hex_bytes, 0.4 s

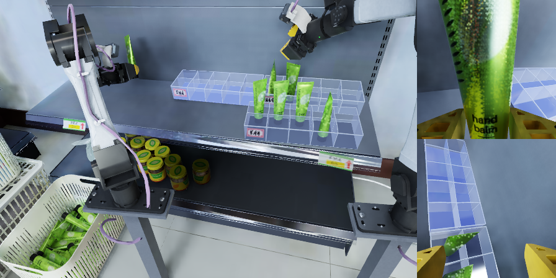R 208 350 847, -58 51 64, 46 -45 77, 60. L -307 459 969, 67 17 72, 73 -32 -60, 30. Camera 1016, -5 64 77, 100 8 0

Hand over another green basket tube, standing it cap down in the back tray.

8608177EC7B88337AD5A282390DA956BC7FC918FFF
